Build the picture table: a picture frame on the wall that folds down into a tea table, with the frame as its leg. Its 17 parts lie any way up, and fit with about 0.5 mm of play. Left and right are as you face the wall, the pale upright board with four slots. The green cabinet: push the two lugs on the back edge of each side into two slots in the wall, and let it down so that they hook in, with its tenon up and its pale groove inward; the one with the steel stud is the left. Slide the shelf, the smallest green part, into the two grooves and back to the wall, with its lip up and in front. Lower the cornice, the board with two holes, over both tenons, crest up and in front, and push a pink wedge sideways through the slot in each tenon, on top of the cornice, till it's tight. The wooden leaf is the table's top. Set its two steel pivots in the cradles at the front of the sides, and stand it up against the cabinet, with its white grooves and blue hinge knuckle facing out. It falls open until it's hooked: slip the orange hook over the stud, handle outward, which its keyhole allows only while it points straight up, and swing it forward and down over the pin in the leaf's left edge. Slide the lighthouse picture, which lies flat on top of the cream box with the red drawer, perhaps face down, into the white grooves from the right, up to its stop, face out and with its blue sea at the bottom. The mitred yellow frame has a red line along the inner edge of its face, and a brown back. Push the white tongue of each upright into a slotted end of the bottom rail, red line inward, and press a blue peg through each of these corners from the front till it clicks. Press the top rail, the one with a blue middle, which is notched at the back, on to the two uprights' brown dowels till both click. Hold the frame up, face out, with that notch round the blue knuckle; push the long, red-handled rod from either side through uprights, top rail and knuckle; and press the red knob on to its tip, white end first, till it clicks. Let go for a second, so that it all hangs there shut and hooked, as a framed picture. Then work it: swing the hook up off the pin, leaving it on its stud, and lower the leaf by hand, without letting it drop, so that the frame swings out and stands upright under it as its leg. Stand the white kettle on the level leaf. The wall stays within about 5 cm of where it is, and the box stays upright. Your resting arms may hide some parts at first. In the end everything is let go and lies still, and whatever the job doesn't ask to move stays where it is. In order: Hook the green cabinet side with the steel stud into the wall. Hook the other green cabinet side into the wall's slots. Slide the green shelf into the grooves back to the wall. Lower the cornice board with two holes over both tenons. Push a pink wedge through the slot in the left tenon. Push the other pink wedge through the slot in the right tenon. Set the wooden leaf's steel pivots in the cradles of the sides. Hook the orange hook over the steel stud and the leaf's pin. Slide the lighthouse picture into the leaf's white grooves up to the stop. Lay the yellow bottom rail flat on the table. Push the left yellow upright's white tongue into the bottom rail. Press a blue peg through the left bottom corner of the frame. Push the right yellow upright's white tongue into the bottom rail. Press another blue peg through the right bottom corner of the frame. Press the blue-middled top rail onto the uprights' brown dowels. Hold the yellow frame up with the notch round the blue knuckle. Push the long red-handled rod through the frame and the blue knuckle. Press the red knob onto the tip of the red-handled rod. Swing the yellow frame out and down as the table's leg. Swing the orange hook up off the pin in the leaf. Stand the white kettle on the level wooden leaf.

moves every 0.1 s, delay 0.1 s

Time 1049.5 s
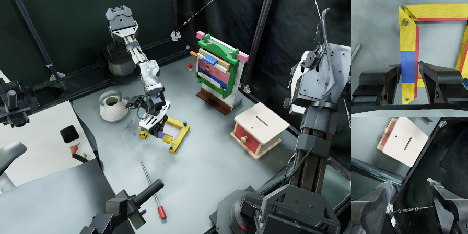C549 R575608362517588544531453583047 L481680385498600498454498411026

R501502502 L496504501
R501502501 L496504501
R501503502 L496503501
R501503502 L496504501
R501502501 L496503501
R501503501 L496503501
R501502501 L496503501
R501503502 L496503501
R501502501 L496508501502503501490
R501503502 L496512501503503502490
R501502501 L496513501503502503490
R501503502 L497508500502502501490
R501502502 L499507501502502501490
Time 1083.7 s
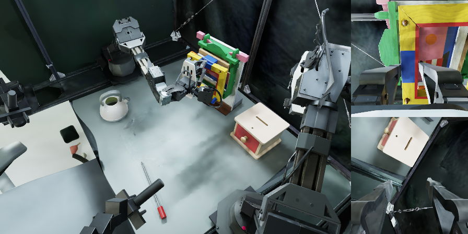C549 R575608363517589543531454583047 L526629427566503575502400501025

L503487511499501496490
L505487511498503496490
L506487511498504496490
L506488510498505496490
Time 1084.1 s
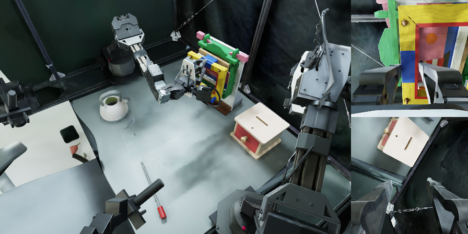C549 R575608363517589543531454583047 L527629429569502573502400501025

L507487511499505496490
L508488510499505496490
L506487509499502496490
L505487509499500496490
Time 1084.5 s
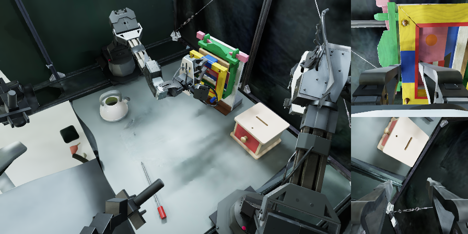C549 R575608363517589543531454583047 L527629430574503568503400501025

L504487508499499496490
L504487507498499496490
L504487507498499496490
L504487508498498496490
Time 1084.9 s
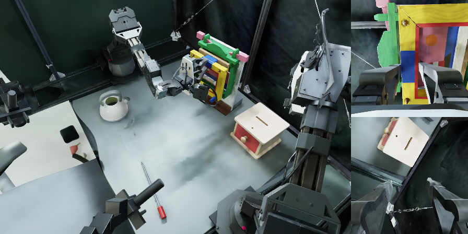C549 R575608363517589543531454583047 L527629430574503567503400501025

L504486507498498496490
L504487507499498496490
L504487507498498496490
L504487508498498496490
L504486508498498496490
L504487507499498496490
L504487507499498496490
L504487507498498496490
L504486507498498496490
L504487507499498496490
L504487507498498496490
L504487507498498496490
L504488508499498496490
L505487508499498496490
L504487507499498496490
L504487507499498496490
L504487507498498496490
L504487508498498496490
L505488508499498496490
L504487507499498496490
L504486507498498496490
L504487507499498496490
L504485507499498496490
L504484507499498496490
L504483508499498496490
L504481507498498496490
L504481508498498496490
L505482508498498495490
L504482507498499495490
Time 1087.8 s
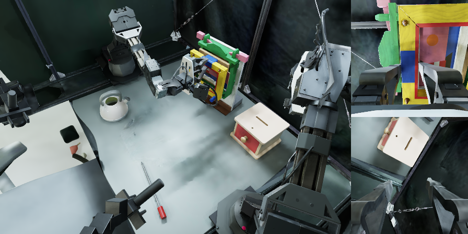C549 R575608363517589543531454583047 L527628430574503567503400501025

L504483507498498495490
L504483508498498496490
L504484507498498496490
L504484507498498496490
L504484507499498496490
L504484507499498496490
L504485507498498496490
L504484507498498495490
L504484507498498496490
L504484507498498496490
L504484507498498496490
L504484507498498496490
L504484507498498495490
L504485507499498496490
L504484507498498496490
L504485507498498496490
L504483507498498496490
L504481507498498496490
L504481507498498496490
L504482507498499495490
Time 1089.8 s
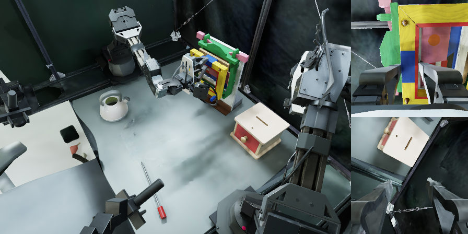C549 R575608363517589543531454583047 L528628430574503567503400501025

L504482507498498495490
L504484507499498495490
L504484507499498496490
L504484507499499496490
L504484507498499495490
L504484507498498495490
L504484507498499496490
L504484507499498496490
L504484507498498495490
L504484507498498495490
L504484507498498495490
L504484507498499496490
L504484507499498496490
L504484507498498495490
L504484507498498495490
L504484507498498495490
L504484507498499495490
L504484507498498495490
L504485507499498496490
L504484507499498496490
R487501509501492499500 L504484507498498495490
R474501518502484498500 L504484507498498495490
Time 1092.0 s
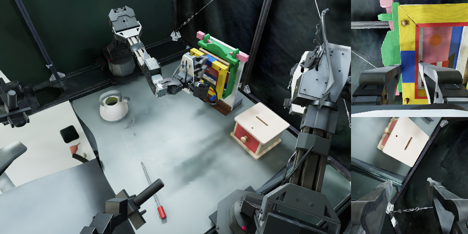C549 R574608363517588544530453583047 L527627430574503567503400501025

R477502515501485498500 L504484507498498495490
R474503514501484498500 L504485507499498496490
R470504515501483497500 L504484507499498496490
R474504513501485497500 L505485507499499496490
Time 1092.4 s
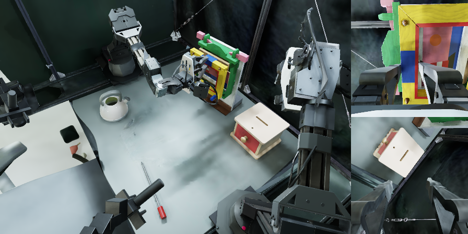C549 R565608369510587549512451586047 L527627430574503567503400501025

R470505512501484497500 L504485507499499496490
R468504511501483497500 L504486506499499496490
R471504509501485498500 L504486506499499496490
R470505508501484498494 L505486507499499496490
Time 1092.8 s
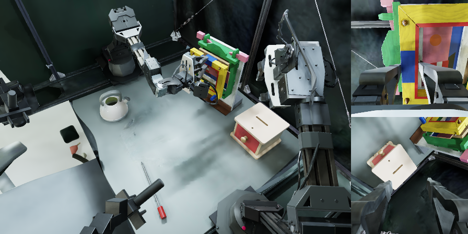C549 R554609373503586551494449586047 L527627430574503567503400501025

R466504507502483497494 L504485506499499496490
R470504506502485498500 L504486506499499496490
R467504503502484498500 L504486506499499496490
R465505502502483498500 L504486506499499496490
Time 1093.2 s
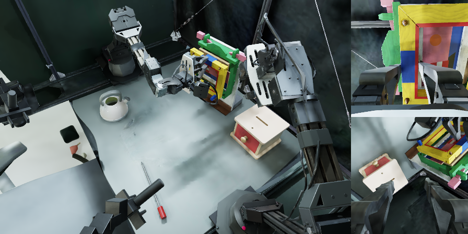C549 R544610375496584554479447582042 L527627430574503567503400501025

R467504502501485498500 L504486506499499496490
R465506499501484498500 L504486506499499496490
R463506498502483497500 L504486506499499496490
R466505497502485498500 L504486506499499496490
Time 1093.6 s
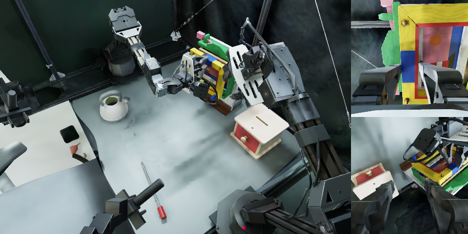C549 R532611375487583554463446576042 L527627430574503567503400501025

R465507494501484498494 L504486506499499496490
R464509492501483497494 L504486506499499496490
R466509492501484497500 L504486506499499496490
R465511490500484497500 L504486506499499496490
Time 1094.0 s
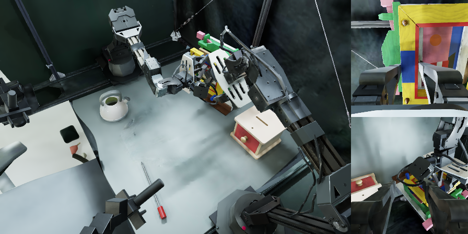C549 R520613373479583551448446566037 L527627430574503567503400501025

R465514487499484497500 L504486506499499496490
R466515486499485497500 L504486506499499496490
R464514487501484496495 L504486506499499496490
R463514487502483496495 L505486507499499496490
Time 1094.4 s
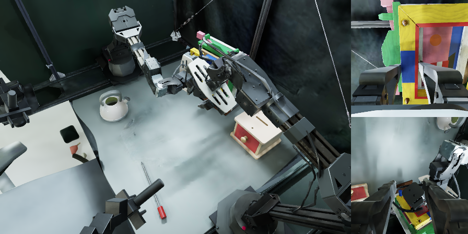C549 R508618369473584546436448557035 L527627430574503567503400501025

R466513488503484497500 L504486506499499496490
R466513488504484497500 L504486506499499496490
R465513488505483497500 L504486506499499496490
R468512488504484497500 L504486506499499496490
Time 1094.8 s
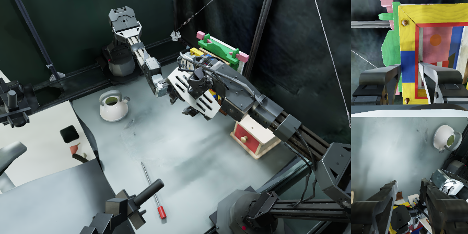C549 R496623365468584544424449542032 L527627430574503567503400501025

R467512487505485498500 L504486506499499496490
R466512487506484498500 L504486506499499496490
R468510487506485499500 L504486506499499496490
R469511484505485499500 L504486506499499496490
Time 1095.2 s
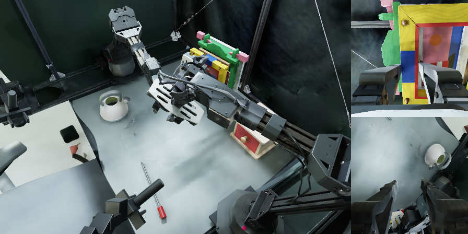C549 R484627361462582542417449525032 L527627430574503567503400501025

R468511482506484499500 L504486506499499496490
R470510482506485499500 L504488506499499497490
R470512481506484499500 L503489506499499497490
R470514480506484498500 L504488506498499497490
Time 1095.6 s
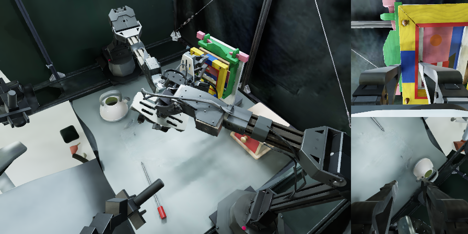C549 R473631356456581540414450507032 L528626430574502567502400501025

R472514480505485498500 L504488507498498497490
R475519482504485497500 L504489506499499497490
R478526485503486496500 L503489506499499497490
R480529488502487495500 L503489506499499497490
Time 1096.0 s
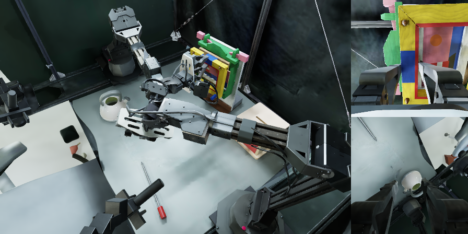C549 R464639350453581535412453490032 L528626430574502567502400501025

R487533490499488492500 L504490506499499497490
R494536492497490490500 L503489506499499497490
R500537494497492489500 L504490506499499497490
R506537494496493488500 L504490506499499497490
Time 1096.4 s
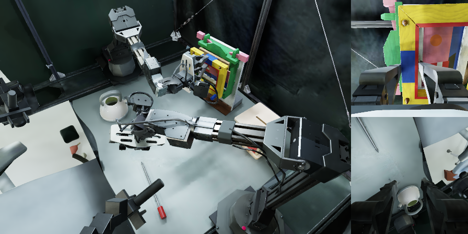C549 R461652348459587528409464479032 L528626430574502567502400501025

R509537494495493487500 L503489506499499497490
R510533495495494488500 L504490507499498497490
R512532494495494488500 L503490506499499497490
R514534492494493487500 L504489506499499497490
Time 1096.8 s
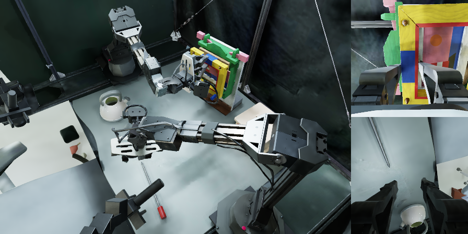C549 R463665345471594519407477473032 L528626430574502567502400501025

R514529493494494489500 L503490506499499497490
R515528492494494489500 L504489506499499497490
R515526492494495489500 L503490506499499497490
R515524492494495489500 L504489506499499497490
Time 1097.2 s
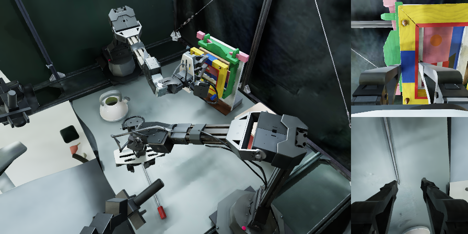C549 R468677343485598510407489466032 L528626430574502567502400501025

R510515494496497494500 L504489506499499497490
R509511495496497495500 L504489506499499497490
R509509496496497496500 L504489506499499497490
R510509495496497495500 L504490506499499497490
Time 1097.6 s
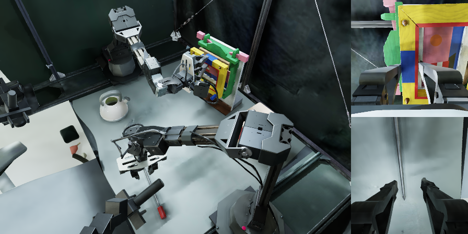C549 R471683341493600504408495462032 L528626430574502567502400501025

R508507496497498496500 L503490506499499497490
R507505496497498497500 L503489506499499497490
R506504496498499498500 L504489506499499497490
R505503497498499498500 L504489506499499497490
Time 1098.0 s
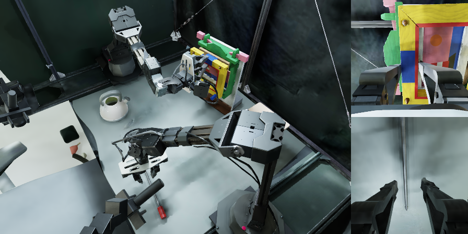C549 R473686340498600500408498460032 L528626430574502567502400501025

R506504497498499498500 L503490506499499497490
R506503497498498498500 L503489507499498497490
R505500498 L504489506499499497490
R503498499 L504490506499499497490
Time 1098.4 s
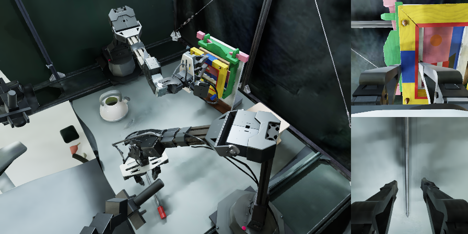C549 R474689339501600498409500458032 L528626430574502567502400501025

R502497499 L504489506499498497490
R502496499 L503490506499499497490
R502496499 L504490506499499497490
R501496499 L504490506499499497490
R501496500 L503489506499499497490
R501496499 L504490506499499497490
R501496499 L503490506499499497490
R501496499 L503490506499499497490
R501496500 L504490506499499497490
R501496500 L503490506499499497490
R501496499 L503490506499499497490
R501496500 L503489506499499497490
R501496499 L504490506499499497490
R502496500 L503490506499499497490
R501496500 L504490506499499497490
R501496500 L503490506499499497490
R501501500 L502496503499499499490
R501506499 L501500501500500500490
R502508498 L500504501500500501490
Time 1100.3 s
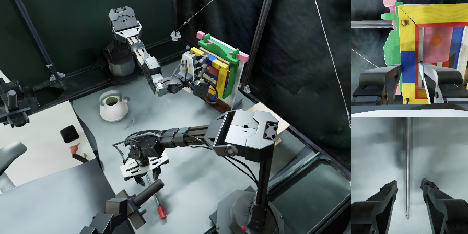C549 R474690339501600498409500458032 L528626430574502567502400501025

R501504498 L500504500
R501503499 L500503500
R501504499 L501502500
R501505498 L500502500
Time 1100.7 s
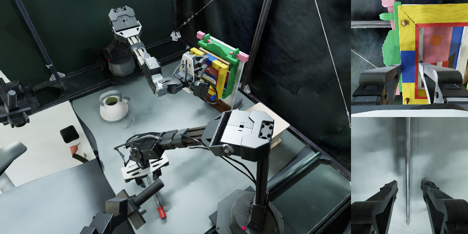C549 R474693339501600498409500458032 L528627430574503567502400501025

R501505498
R501505498 L501502500
R502502499
hold
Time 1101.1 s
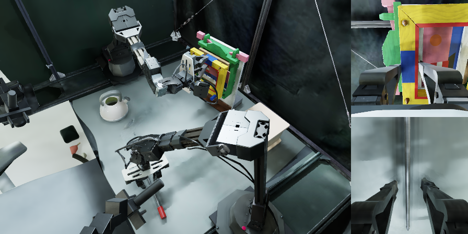C549 R474696339501600498409500458032 L528627430574503567503400502025

R501498499
R502498499
R502498499
R502498499
R502498499
R501498498
R502498499
R502498499
R502498499
R502498499
R501498498
R502498499
R502498499
R502498499
R501498499
R501498498
R502498499
R502498499500500501468
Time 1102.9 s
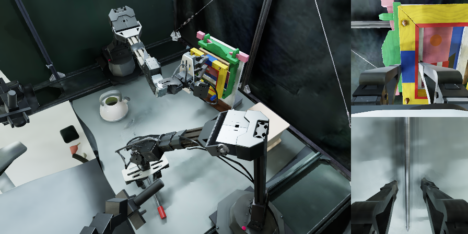C549 R474696339501600498409500458032 L528627430574502567502400501025

R502498499500500501468
R503498499500500500482
R503498499501500500494
R503498499501500500494
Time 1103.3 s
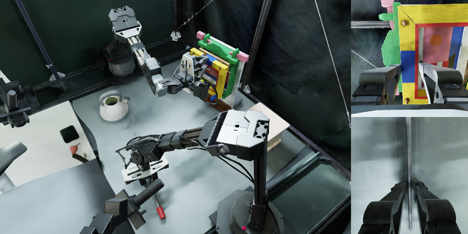C549 R474696338500600498409499458007 L528627430574502567502400501025

R503498499500500500494
R503498500
R503498499
R502497499
R502497499
R503498499
R502498499
R503498499
R503498499
R503498498
R503498499
R503498498
R502497499
R503498499
R500486504
R498475509
R495468519
R491466527501500503494
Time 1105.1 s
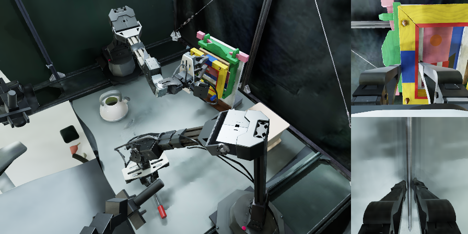C549 R475693340504600496409502458007 L528627430574502567502400501025

R482460534504497507494
R474455536506494511494
R466449535510489515494
R463444533512487517494
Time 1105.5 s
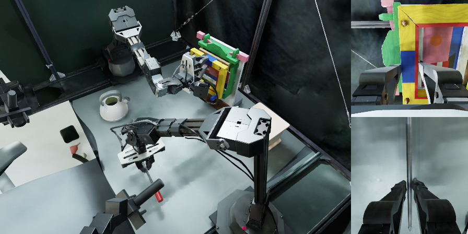C549 R468683351497600500413497451007 L528627430574502567502400501025

R462439532514486518494
R463436530514486518494
R465432531515487518494
R468429530516487517494
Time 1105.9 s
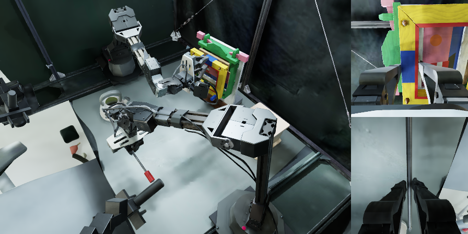C549 R457669361479597511424491435007 L528627430574502567502400501025

R472426528517487517494
R474423526518487517494
R481430522516490514494
R486439517514492512494
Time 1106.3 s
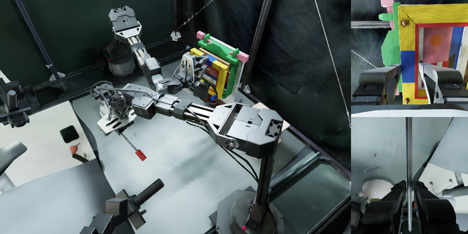C549 R448651370463590522437494422007 L528627430574502567502400501025

R490445514512493511494
R491445513511494511494
R493445512511494510494
R494444511512494510494
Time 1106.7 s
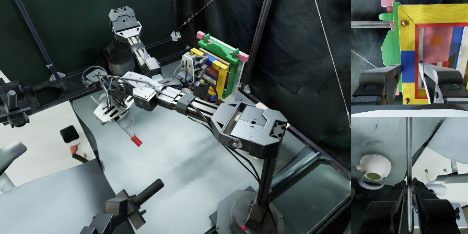C549 R445641374456585528445499417007 L528627430574502567502400501025

R495444510512494510494
R496444510512495509494
R498432513516493510494
R499421516520491511494
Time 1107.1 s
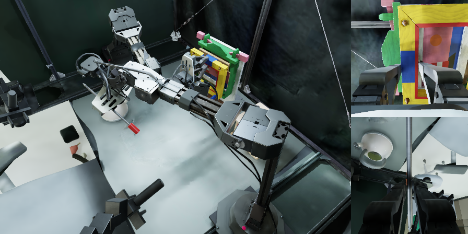C549 R443630378449579534452506412007 L528627430574503567502400501025

R505412519522491512494
R510410522523493512494
R519412526522496511494
R526415529521499510494
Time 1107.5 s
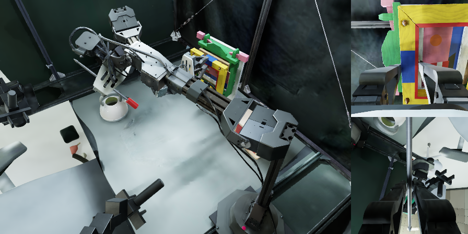C549 R444609387439565545461524411007 L528627430574503567502400501025

R534421532519503509494
R538424533517505509494
R543429532516506508494
R548431531516507508494
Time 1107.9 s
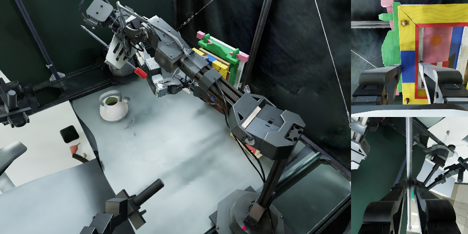C549 R453591399437554556457536417007 L528627430574503567502400501025

R556433532516509506494
R550446528513509504493
R558450532513511502493
R547457520510509503494
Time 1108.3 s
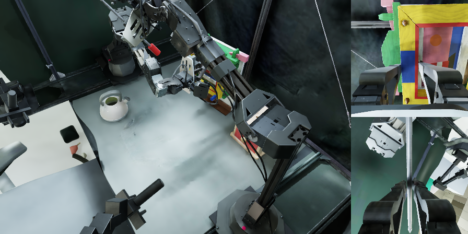C549 R467579411442545568449545427007 L528627430574503567502400501025

R542459512509507503494
R542463511508507502494
R533466505507505502494
R534472503505505501494
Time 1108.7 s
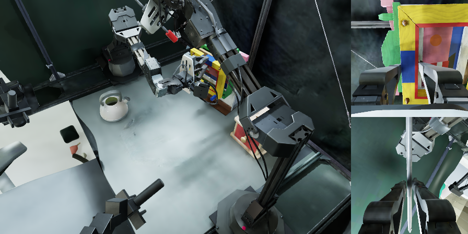C549 R479574419449542575444550434007 L528627430574503567502400501025

R537478503504506500494
R543480505503507499494
R535480502503505500494
R534486500502505499494
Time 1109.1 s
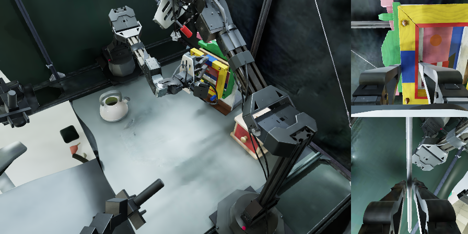C549 R491574424456544578442553438007 L528627430574503567502400501025

R535490499500505498494
R541495500499507496494
R534494498499506498494
R531500495498505497494
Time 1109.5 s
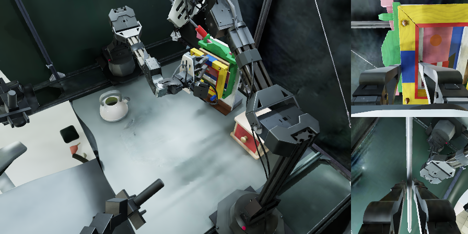C549 R502576427464549579441554440007 L528627430574503567502400501025

R532506494495504496494
R535512494493505496494
R529505494496505498494
R528506492495504497494
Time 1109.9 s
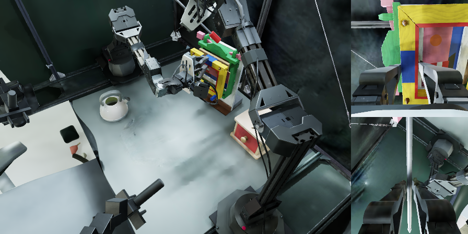C549 R512584428472558576441552438007 L528627430574503567502400501025

R529508490494504497494
R533513489492505496494
R527506491495504497494
R527507488495504497494
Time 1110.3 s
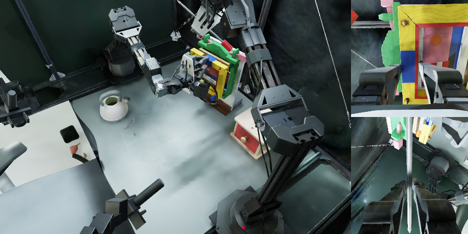C549 R521591427479568571441549436007 L528627430574503567502400501025

R527511486493504497494
R530513484492505497494
R526507486494504498494
R522503486495503499494
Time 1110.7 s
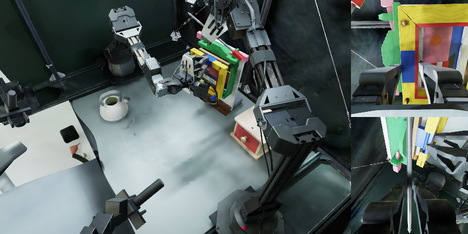C549 R530599425486576563440544433007 L528627430574503567502400501025

R517503485495502499494
R516502486496502499494
R513501487497502500494
R510498488498502500494
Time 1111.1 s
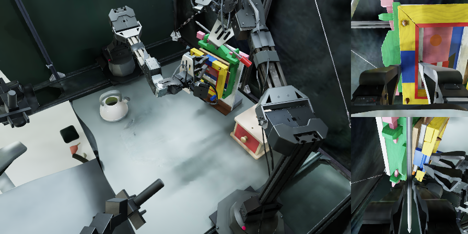C549 R535604423490582557439540431007 L528627430574503567502400501025

R508495488
R508494490500501500494
R508493491500501500494
R507494490
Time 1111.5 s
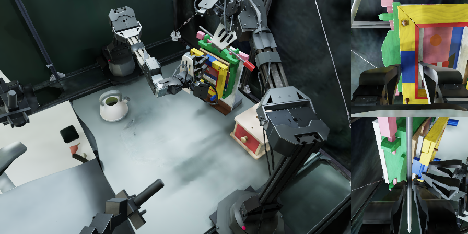C549 R538606421491584554439538431007 L528627430574503567502400501025

R507494491500501500494
R505492492
R504491493
R502490494
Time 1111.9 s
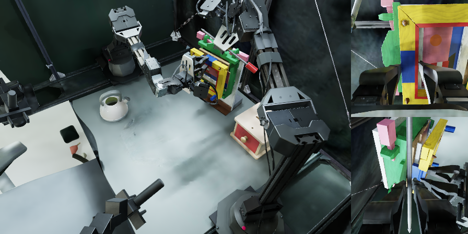C549 R539607420492585552439537430007 L528627430574503567502400501025

R501488494
R501488494
R501489494
R501489494
R501489494
R501489495
R501489494
R501489495
R501489494
R501488494503500501494
R501489494
R501489494
R511498488498502500494
R521507481493504499494
R529513476489505498494
R522507481493504499494
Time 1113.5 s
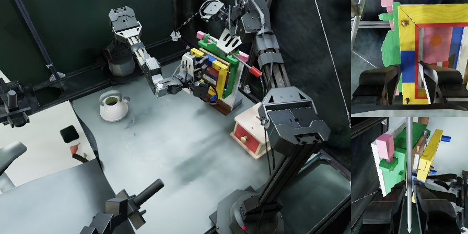C549 R545613417496590544437532429007 L528627430574503567502400501025

R520506479493503499494
R521509475491504499494
R525512471489504499494
R519505479493503500494
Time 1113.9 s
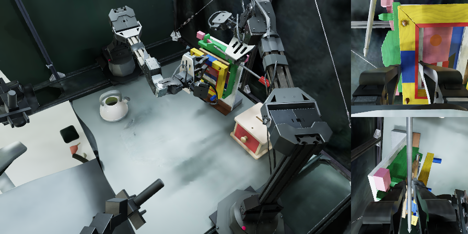C549 R553619411500595531435523428007 L528627430574503567502400501025

R518504477493503500494
R518506473490504500494
R519508470489504500494
R515503477493503500494
